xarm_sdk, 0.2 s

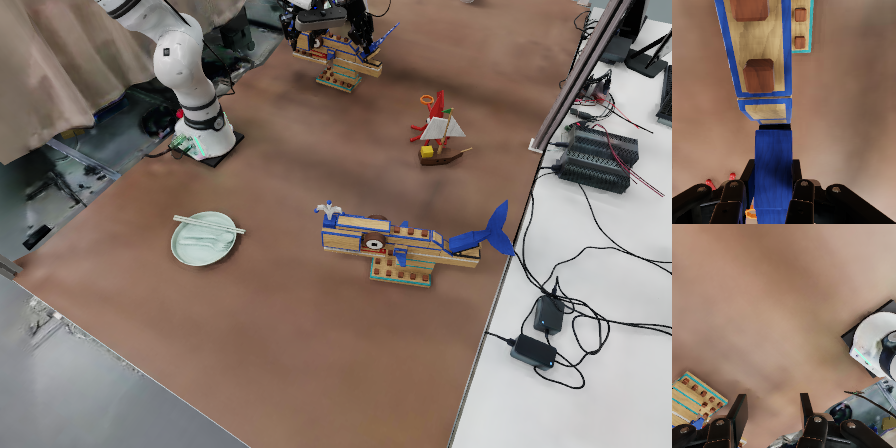R 282 -349 356, -30 11 -95, -61 -79 10, 48. L 320 10 176, 46 0 -89, 3 100 2, 32. Camera 838 -1160 901, -28 50 -82, 88 48 -1
right.set_servo_cartesian([282.5, -348.6, 355.8, 174.0, 17.9, -39.5])
right.set_gripper_position(461)
left.set_servo_cartesian([320.5, 10.2, 176.3, 178.7, 27.6, 177.8])
left.set_gripper_position(305)

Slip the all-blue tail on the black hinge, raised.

right.set_servo_cartesian([282.5, -348.6, 355.9, 173.9, 17.9, -39.5])
right.set_gripper_position(463)
left.set_gripper_position(500)
